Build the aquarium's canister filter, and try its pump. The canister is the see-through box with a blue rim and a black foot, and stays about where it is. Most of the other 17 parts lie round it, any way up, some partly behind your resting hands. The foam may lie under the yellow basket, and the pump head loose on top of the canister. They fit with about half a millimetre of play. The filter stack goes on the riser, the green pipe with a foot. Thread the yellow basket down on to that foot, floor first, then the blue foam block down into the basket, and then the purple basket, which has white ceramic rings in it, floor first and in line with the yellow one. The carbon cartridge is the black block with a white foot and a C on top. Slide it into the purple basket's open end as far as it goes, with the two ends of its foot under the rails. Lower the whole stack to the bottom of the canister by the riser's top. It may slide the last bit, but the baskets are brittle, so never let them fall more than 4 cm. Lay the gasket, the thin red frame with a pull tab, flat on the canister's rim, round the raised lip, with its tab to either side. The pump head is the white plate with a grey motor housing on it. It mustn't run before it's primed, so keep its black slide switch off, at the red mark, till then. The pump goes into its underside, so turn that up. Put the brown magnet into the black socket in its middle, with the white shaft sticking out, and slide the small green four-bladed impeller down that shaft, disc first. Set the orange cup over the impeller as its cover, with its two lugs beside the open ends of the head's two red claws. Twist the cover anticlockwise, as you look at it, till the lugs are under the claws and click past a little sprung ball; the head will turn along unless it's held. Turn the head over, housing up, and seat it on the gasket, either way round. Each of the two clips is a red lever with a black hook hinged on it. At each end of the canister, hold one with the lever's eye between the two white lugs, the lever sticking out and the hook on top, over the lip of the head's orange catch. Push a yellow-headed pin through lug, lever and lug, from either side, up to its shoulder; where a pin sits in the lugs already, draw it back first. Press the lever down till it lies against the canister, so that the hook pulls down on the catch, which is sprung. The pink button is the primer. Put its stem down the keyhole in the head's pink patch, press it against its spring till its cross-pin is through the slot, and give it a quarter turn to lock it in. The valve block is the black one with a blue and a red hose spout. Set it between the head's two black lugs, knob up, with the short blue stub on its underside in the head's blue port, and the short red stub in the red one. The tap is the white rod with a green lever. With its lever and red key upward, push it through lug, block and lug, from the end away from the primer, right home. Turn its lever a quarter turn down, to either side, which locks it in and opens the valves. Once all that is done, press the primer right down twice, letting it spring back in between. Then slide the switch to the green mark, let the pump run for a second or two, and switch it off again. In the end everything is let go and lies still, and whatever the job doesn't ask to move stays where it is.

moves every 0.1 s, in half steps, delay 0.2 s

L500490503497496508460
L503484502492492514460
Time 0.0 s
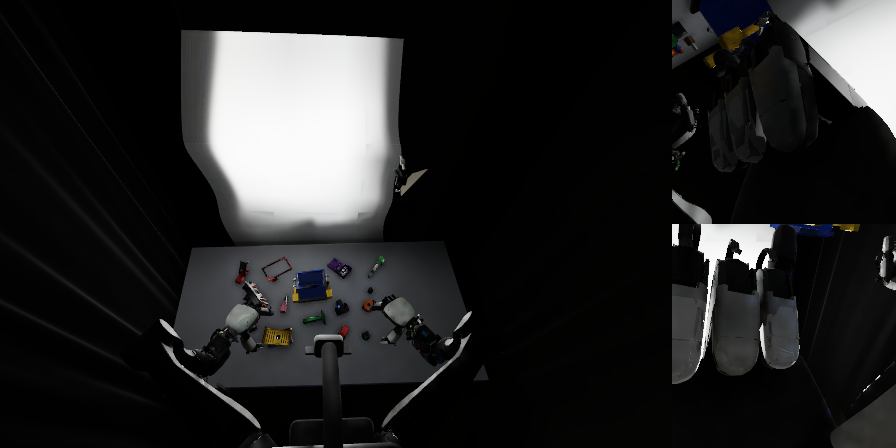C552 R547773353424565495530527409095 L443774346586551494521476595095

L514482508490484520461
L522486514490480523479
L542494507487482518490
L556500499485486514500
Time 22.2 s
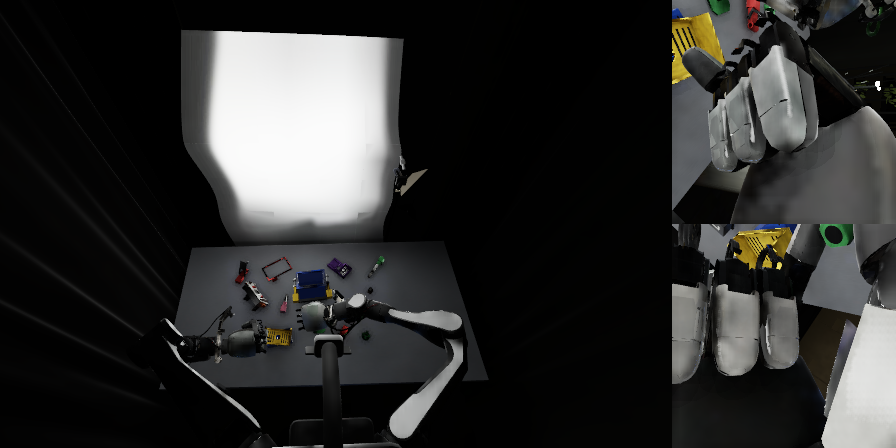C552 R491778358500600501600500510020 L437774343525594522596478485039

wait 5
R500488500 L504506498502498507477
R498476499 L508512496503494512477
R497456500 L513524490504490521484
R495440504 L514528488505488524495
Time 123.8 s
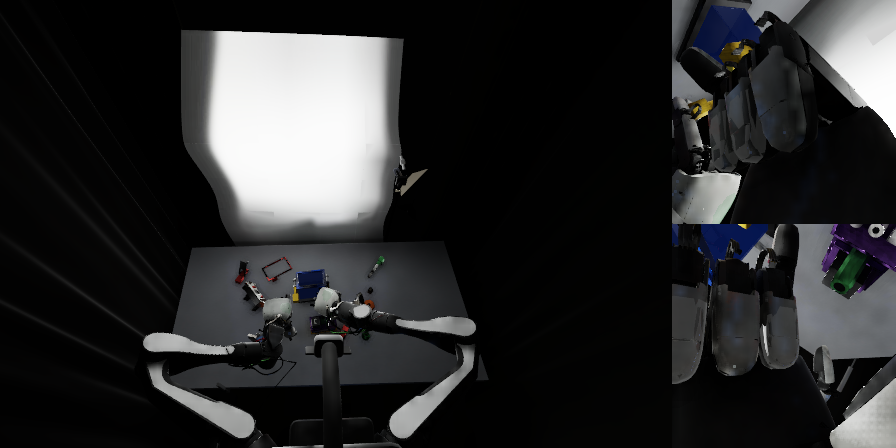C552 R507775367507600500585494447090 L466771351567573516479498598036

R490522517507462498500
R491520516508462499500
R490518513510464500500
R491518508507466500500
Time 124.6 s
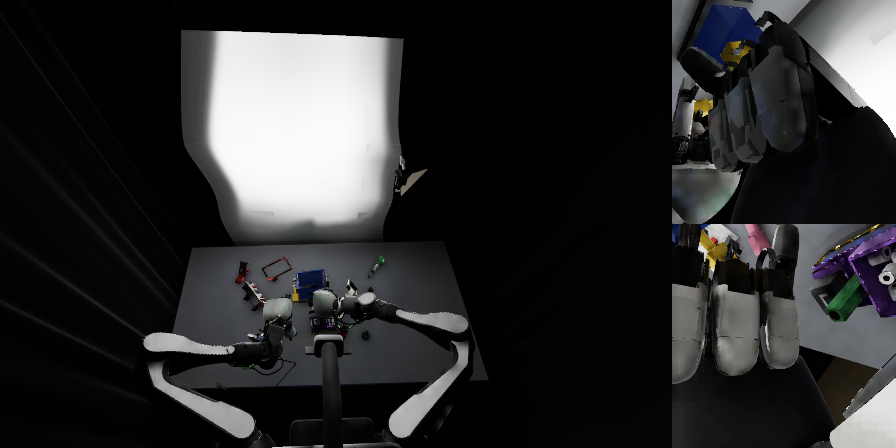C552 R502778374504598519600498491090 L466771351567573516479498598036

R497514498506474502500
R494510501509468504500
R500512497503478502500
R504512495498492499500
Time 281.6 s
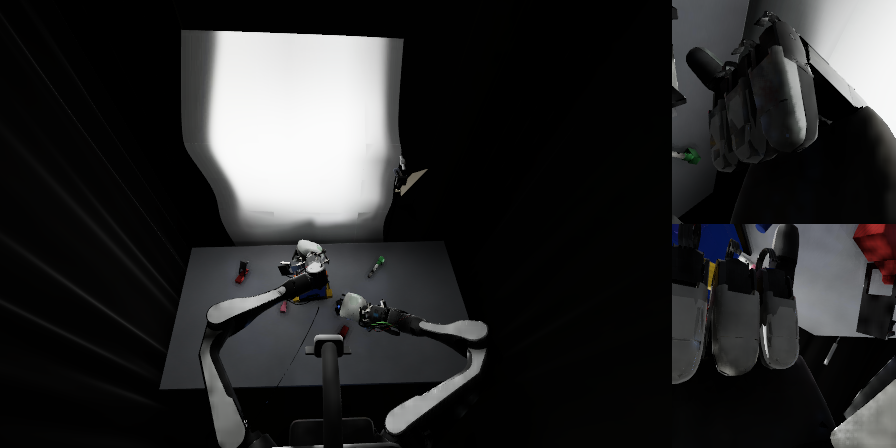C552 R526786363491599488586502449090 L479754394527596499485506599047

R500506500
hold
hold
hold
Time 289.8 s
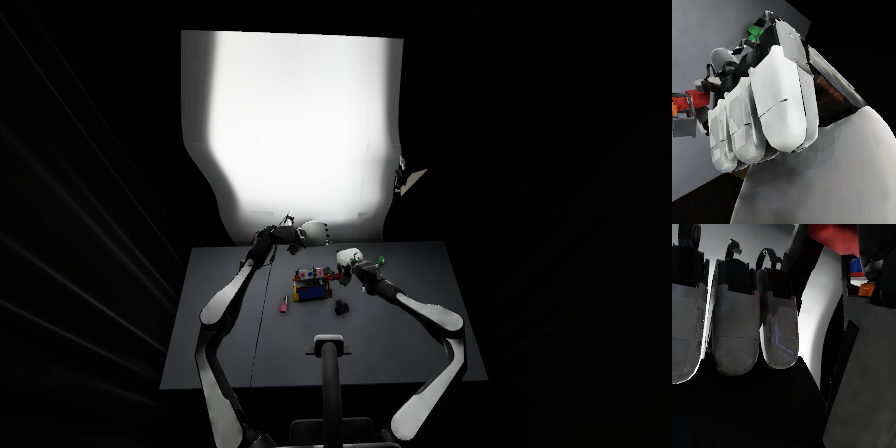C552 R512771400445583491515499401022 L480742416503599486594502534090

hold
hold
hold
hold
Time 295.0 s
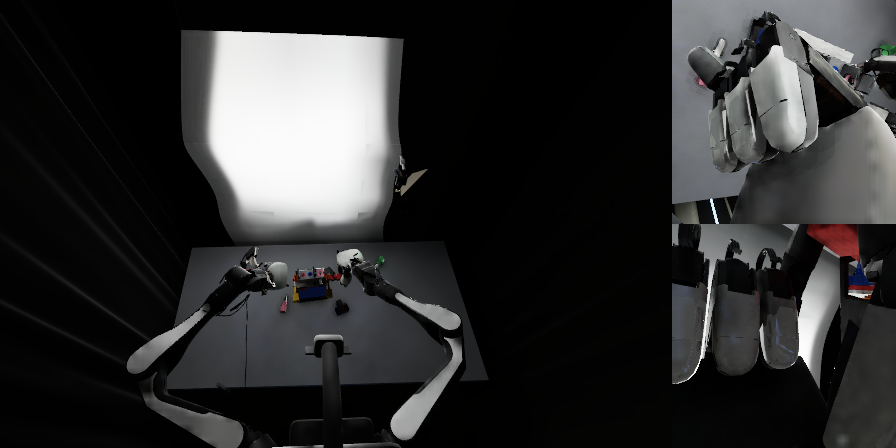C552 R513773400447584491515499401022 L435752379454587485575548545047

L508496489529508532500
L524490488531512526500
L538484486533518523500
L557480481535524514500
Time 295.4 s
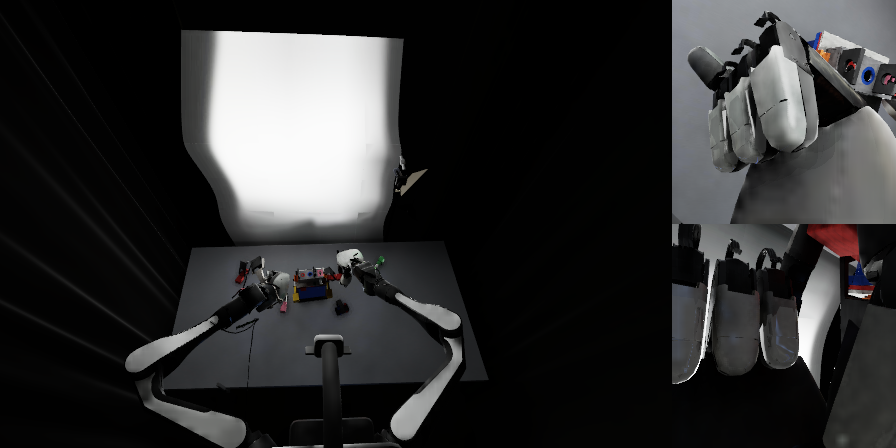C552 R513773400447584491515499401022 L436753376436577500566554553047

L568478476536528509500
L548484486522520504500
L548484483516520502500
L555484477518520496500
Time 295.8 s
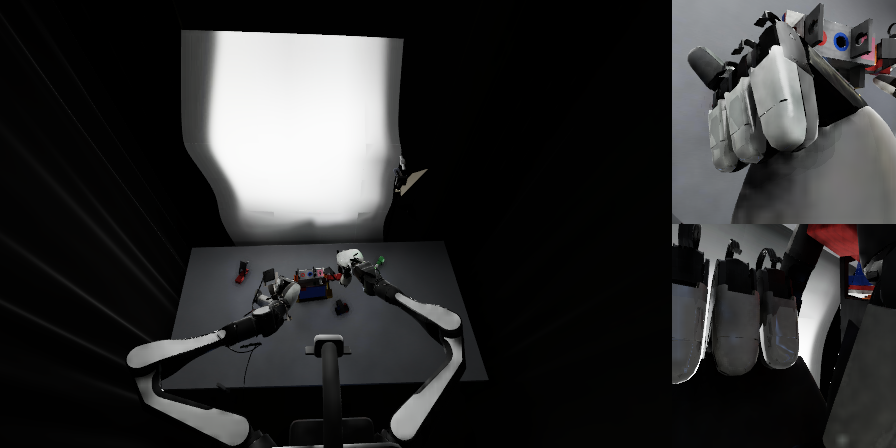C552 R513773400447584491515499401022 L445751372434572521569548554047

L553486473518520496500
L560486470516524495500
L564486468515524494500
L561486469515522494500
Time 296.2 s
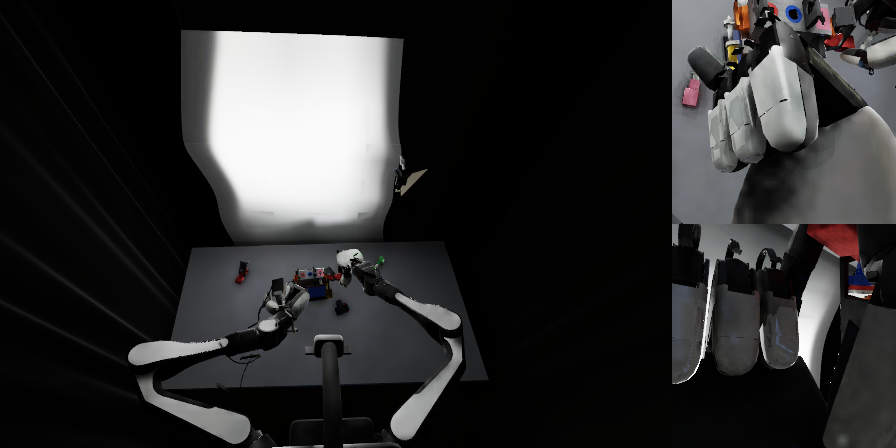C552 R513773400447584491515499401022 L455748368439570536576541550047

L569494482513522492500
L575500494514524491500
L576512515510520493500
L570522533508514496500
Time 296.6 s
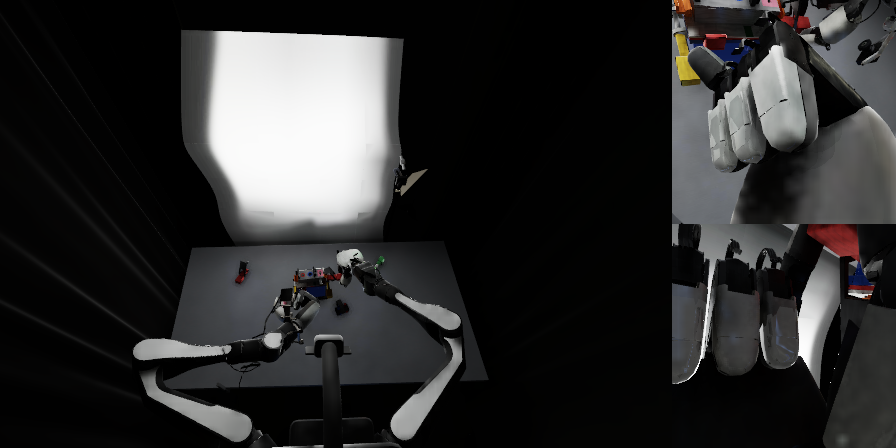C552 R513773400447584491515499401022 L467747364449570550585532543047

L553522535505508496500
L552526537505506496500
L554530541507504498500
L557532541506504499500
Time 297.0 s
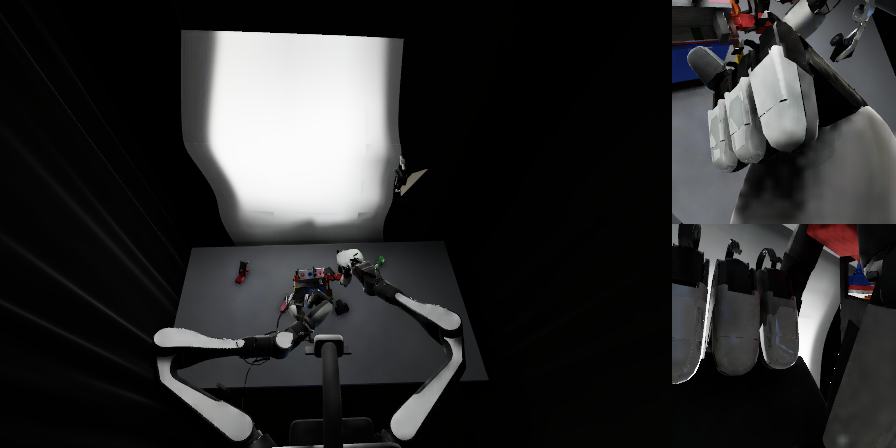C552 R513773400447584491515499401022 L479751370456569558589526537047

L545524527
L539520522502504497500
L534518518
L532516517
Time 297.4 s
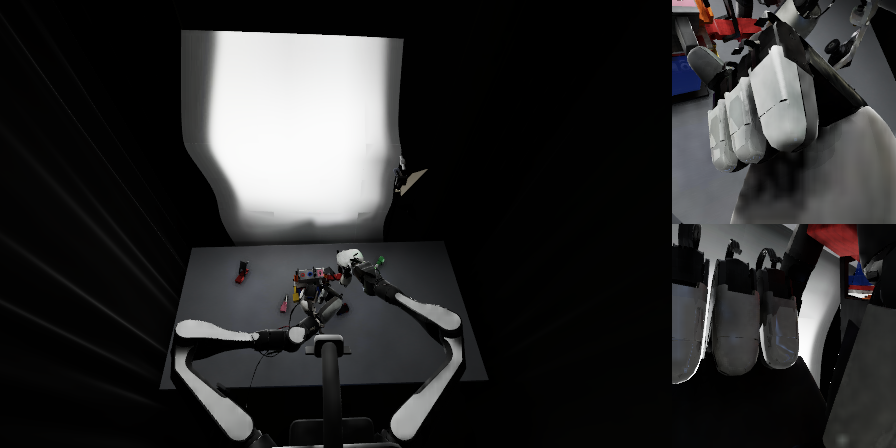C552 R513773400447584491515499401022 L487756376458568560590524536047

L530514513503502500500
L524512511
L518508509
L514508508
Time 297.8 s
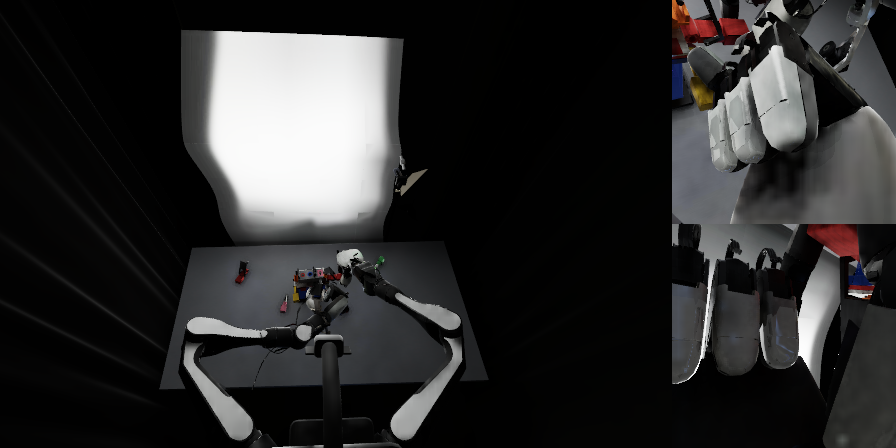C552 R513773400447584491515499401022 L492759379459567562591523535047

L514506508
L514506508
L514506508501502498500
L511504506
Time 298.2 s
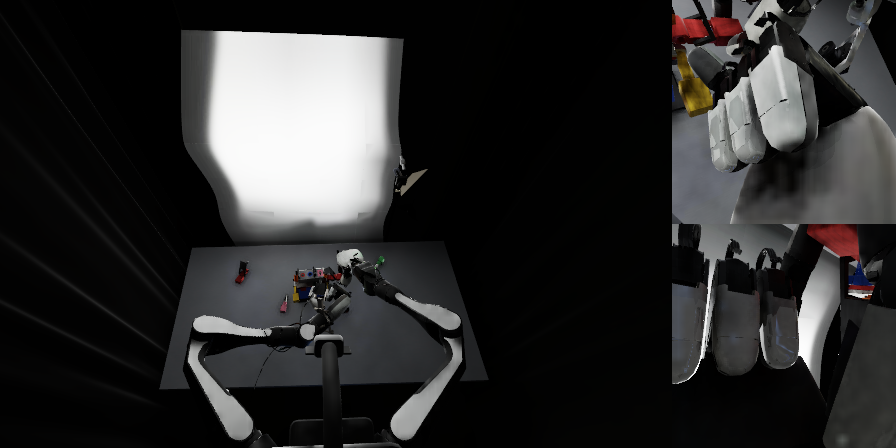C552 R513773400447584491515499401022 L495760380459567562591523535047

L505500504
hold
hold
hold
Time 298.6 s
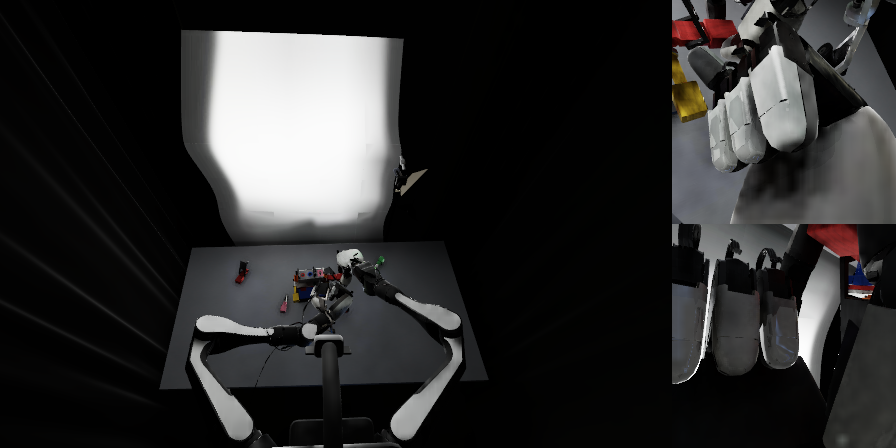C552 R513773400447584491515499401022 L496760381459567562591523535047

L511514496501504496492
L522528491503508490492
L526538489503510490494
L525536494505512494500
L520530497505510494500
L514524498504508495500
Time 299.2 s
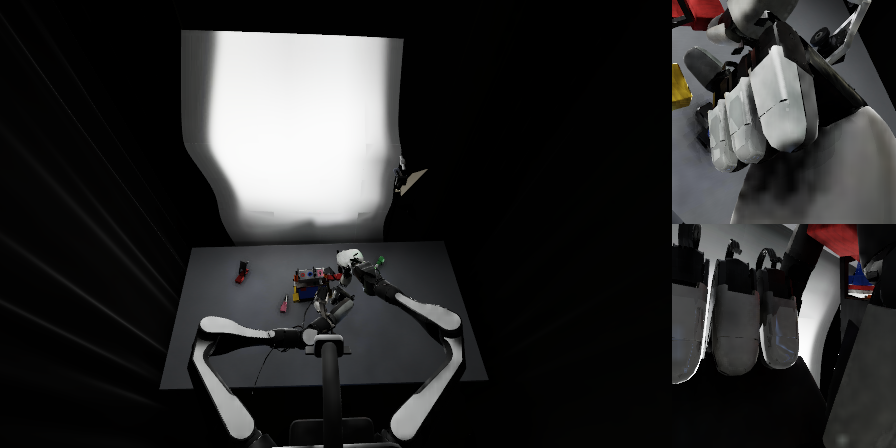C552 R513773400447584491515499401022 L499766379467570564594516531040

L510512497
L503510502
L499510504
L497514508
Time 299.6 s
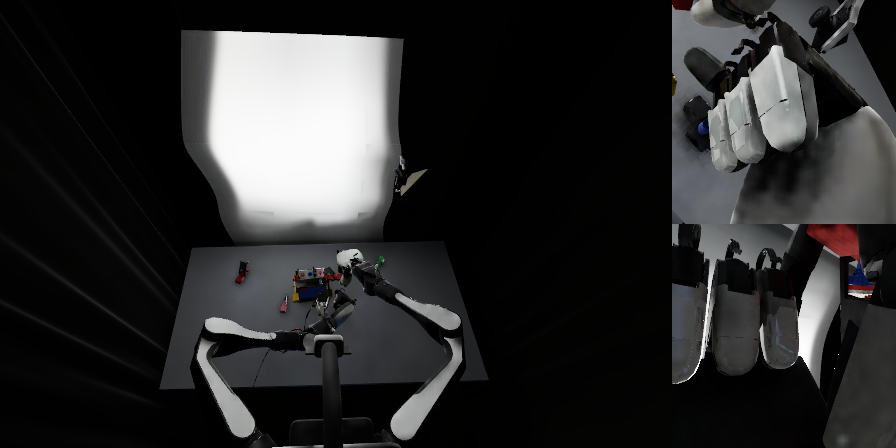C552 R513773400447584491515499401022 L501770379472570566595513528040

L497514508
L498514506
L498512506
L499506504502500501462
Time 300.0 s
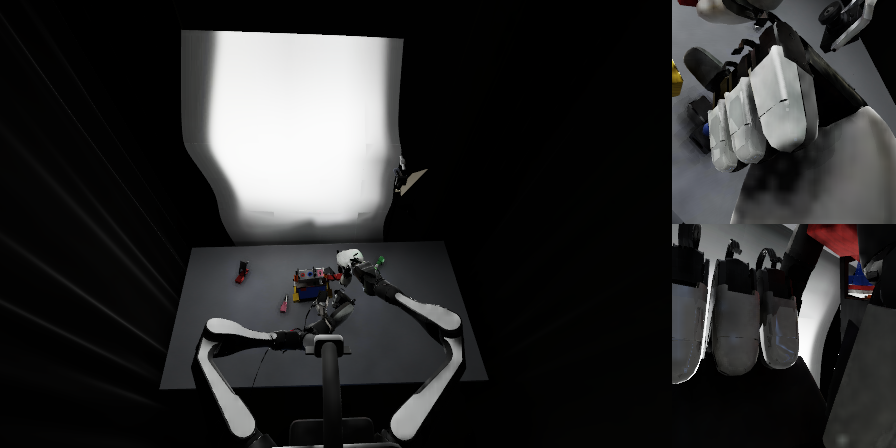C552 R513773400447584491515499401022 L500773380472570566595513528040

L500502503502500501462
L502500501500500500475
L500500500500500500483
L500500500500500500483
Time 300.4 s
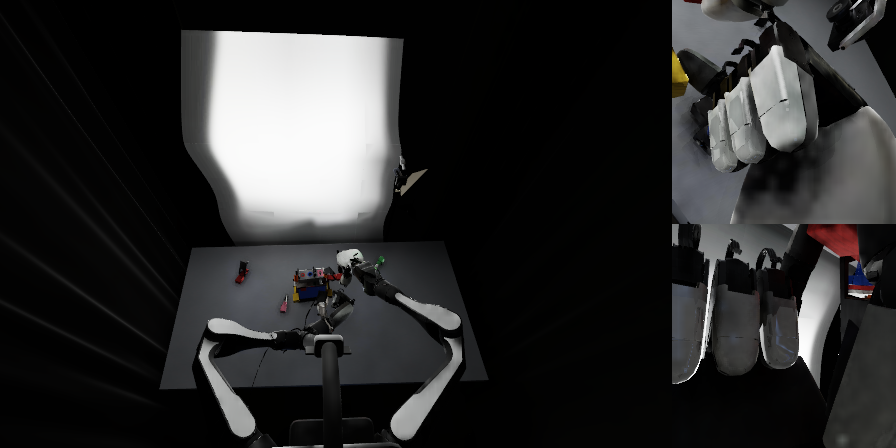C552 R513773400447584491515499401022 L500774381471569566595513528021

L500500500500500500483
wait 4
L502500494
L504498488
L505500484
L503500482
L502500481
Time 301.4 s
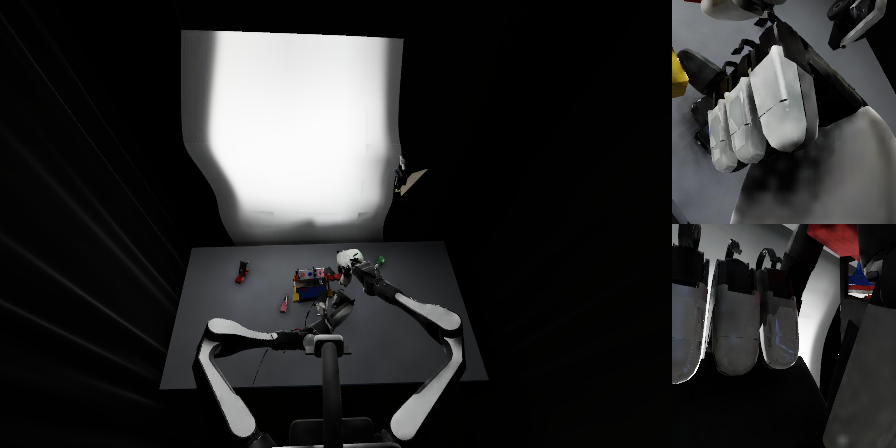C552 R513773400447584491515499401022 L500774380471569566595514528021

L501500486
L500500493
hold
hold
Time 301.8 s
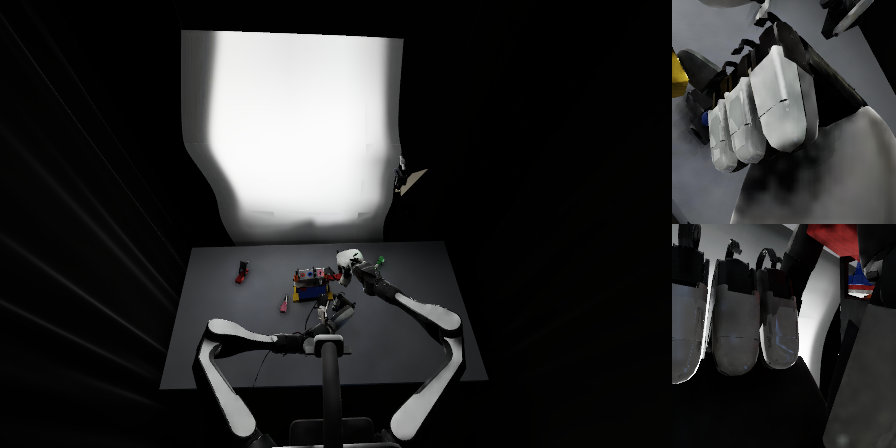C552 R513773400447584491515499401022 L501774377471569566595513528021

hold
L500500493
L502500487
L504500478
L505500474
L505500474
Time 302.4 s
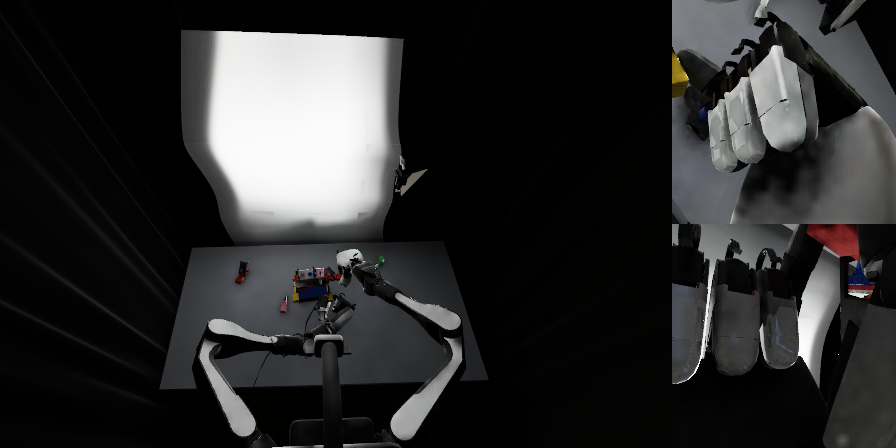C552 R513773400447584491515499401022 L501774376471569566595514528021

L503500482
R500506500 L502500491
R500512497
R501516496
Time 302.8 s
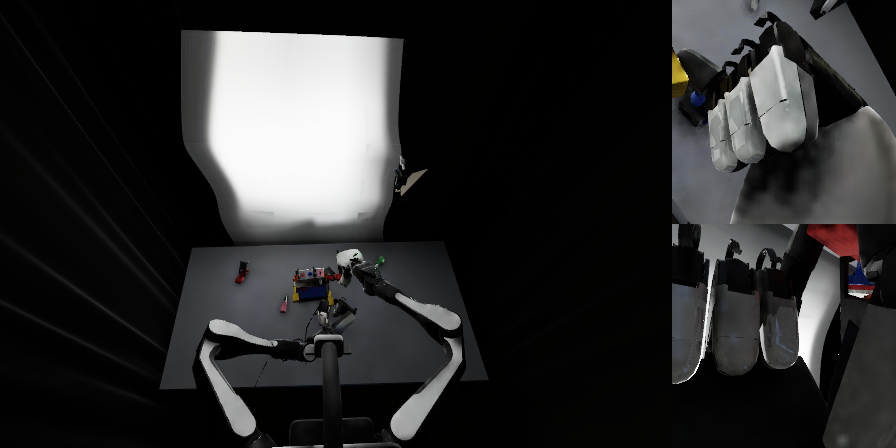C552 R513773400447584491515499401022 L502774372471569566595513528021

R501520496
R501522496
R499522494
R502518494
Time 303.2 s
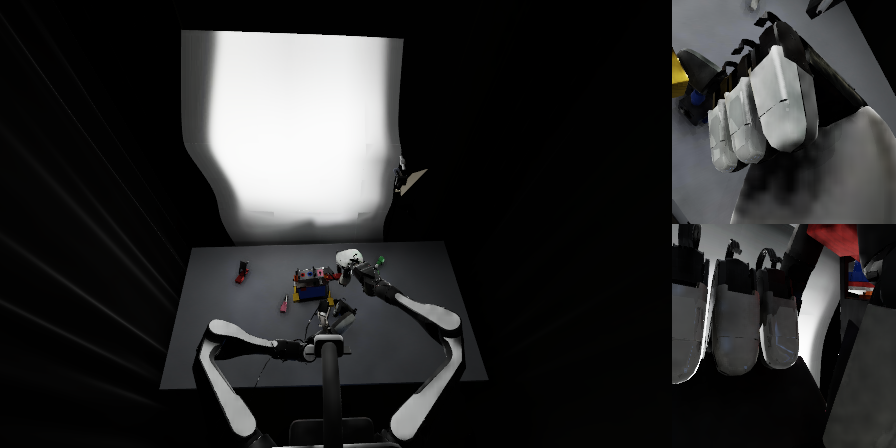C552 R512774400445583492515500401022 L501775372471569566595513528021

R506514495
R506514495
R506514495
R506512495
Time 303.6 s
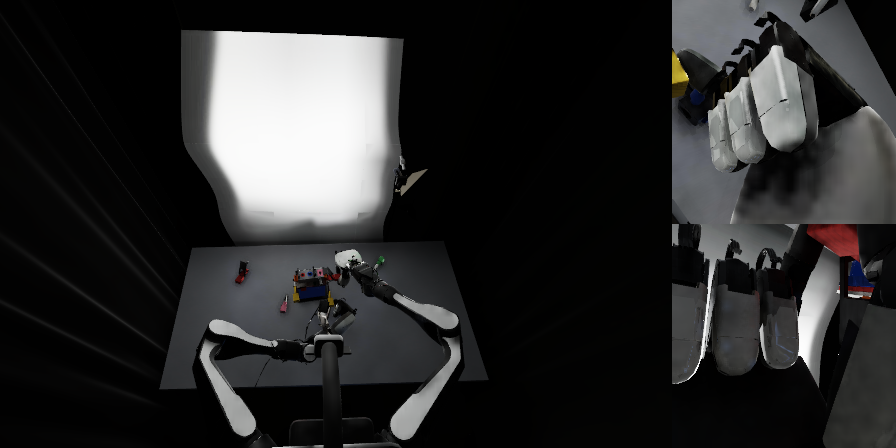C552 R511774400445583492515500401022 L502774372471569566595513528021

R505510496
R502506497
R502504497
hold
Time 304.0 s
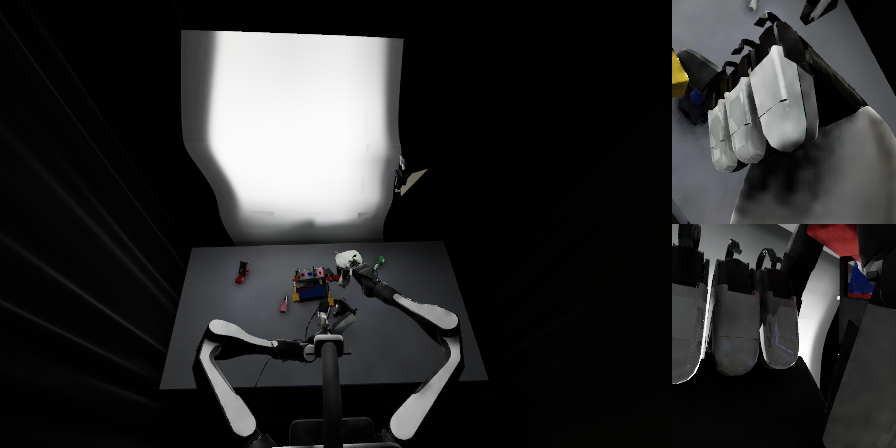C552 R512775400446584492514500401022 L502774372471569566595513528021

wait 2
R500502500 L498498506
R499502502 L499498512
L495500514
L496498512
R496500499 L497500510
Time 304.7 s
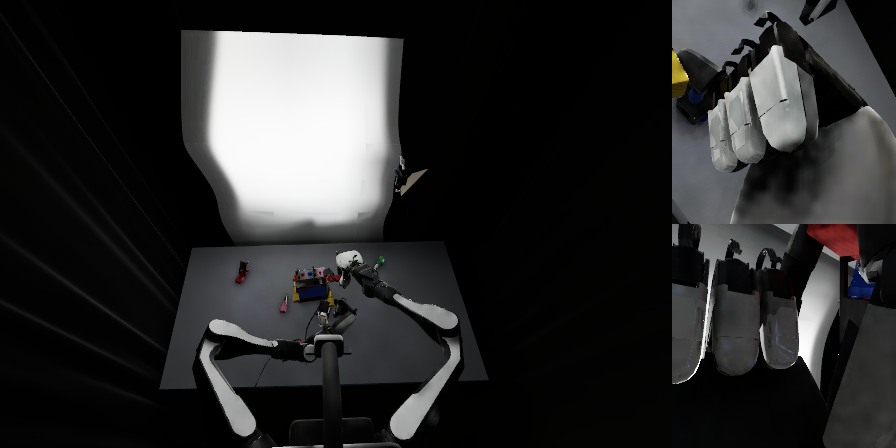C552 R513776400447584492514499401022 L502775372471569566595513528021

R496500499 L496500512
R493498500 L497500510
R488494499 L497500508
R497496500 L498500506
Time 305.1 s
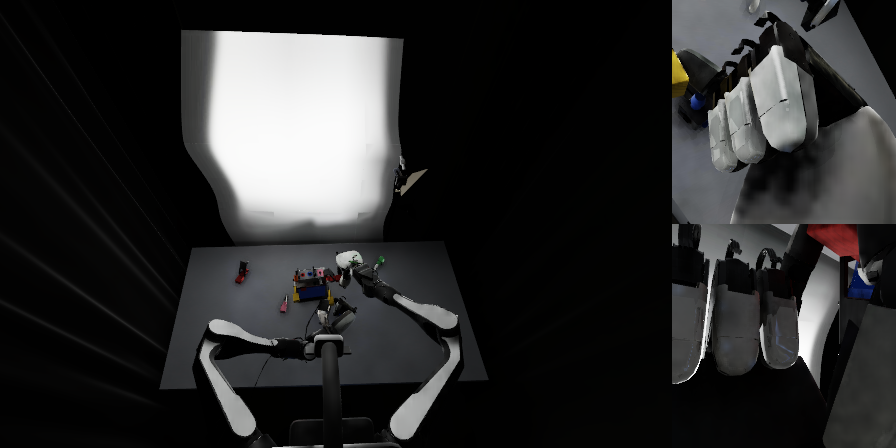C552 R512776400447584492514499401022 L502774373471569566595513528021

R506496505 L498500506
R509496504 L498500506
R509496504 L498500506
R502500501 L496500505
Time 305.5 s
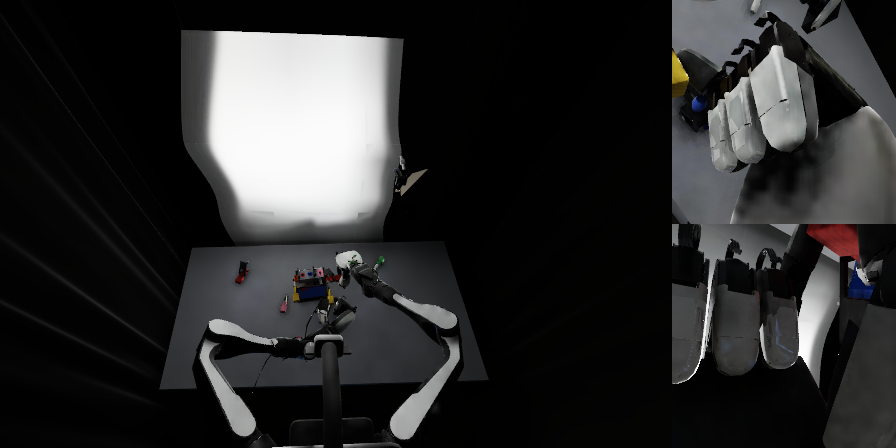C552 R512776400447584491515499401022 L502774374471569566595513528021

R496504499 L496500505
R497498500 L498500506
R500492503 L498500503
R502488504
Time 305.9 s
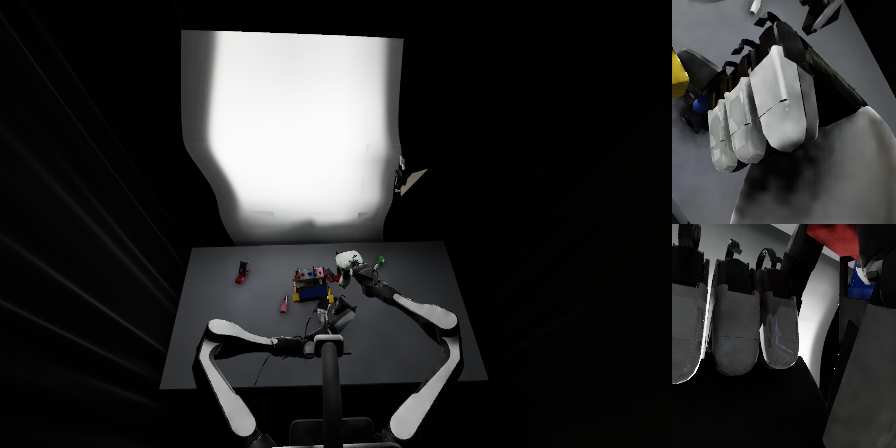C552 R512776400446584491515499401022 L501774374471569566595513527021

R499494502 L498500503
R497500500 L499500504
L499500504
L498500503
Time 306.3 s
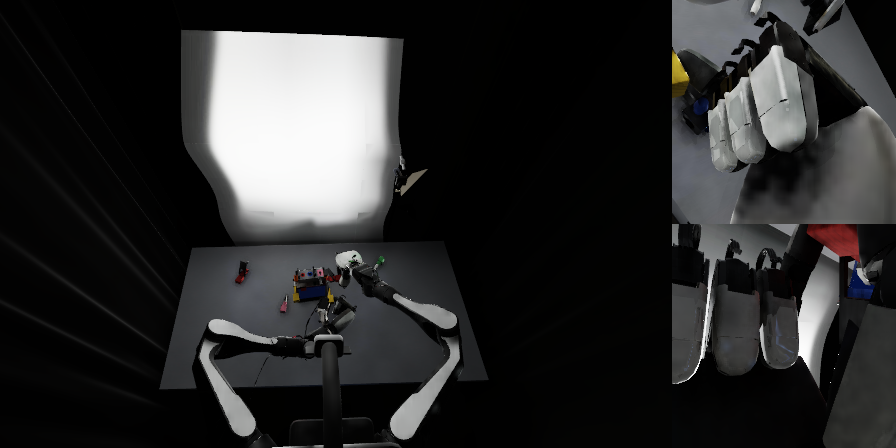C552 R512776400447584491515499401022 L501774375471569566595513527021

L499500502
hold
hold
hold
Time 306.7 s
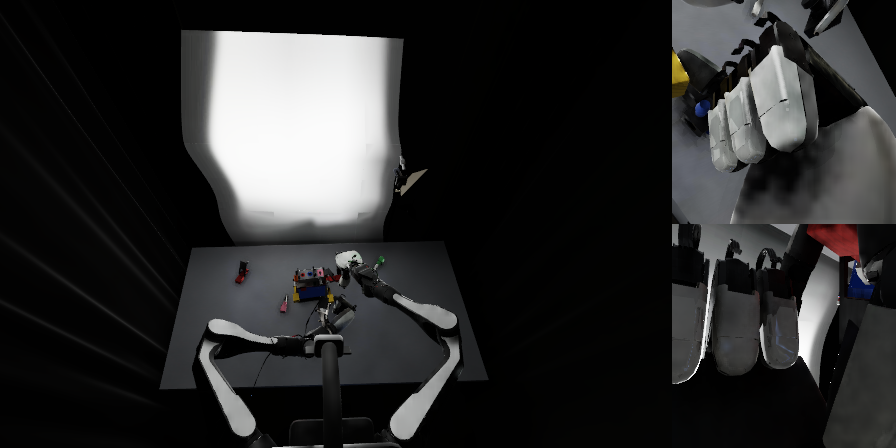C552 R512776400447584491515499401022 L501775375471569566595513527021

R500500500500500500521
R500500500500500500521
R500500500500500500517
R500500500500500500510
R500500500500500500507
R500500500500500500506
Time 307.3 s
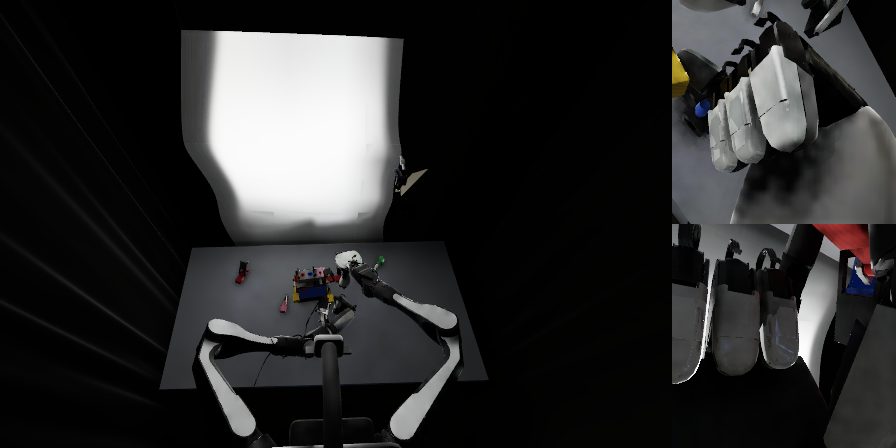C552 R512776400446584491515499401030 L501775375471569566595513527021

R500500500500500500505
R500500500500500500505
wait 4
R506478502
R514456505
R516434509506496509540
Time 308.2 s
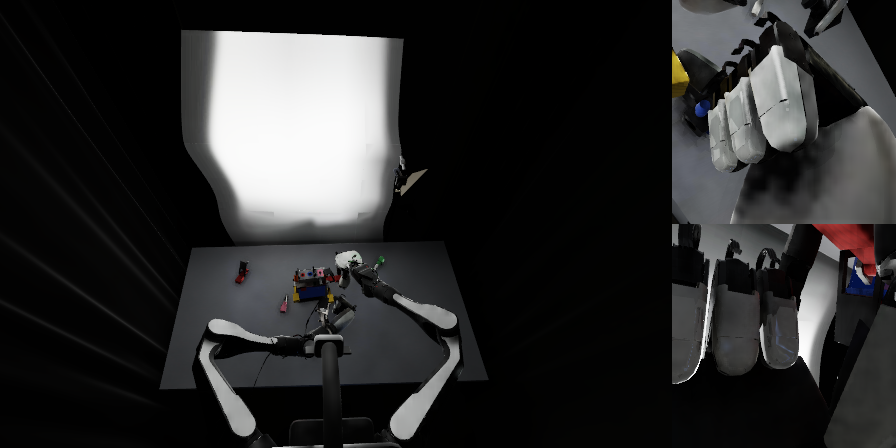C552 R512776400447584491515499401033 L501775375472569566595513527021

R516418515512492514540
R526436502512484511540
R530454493509478512537
R543482473500472507529
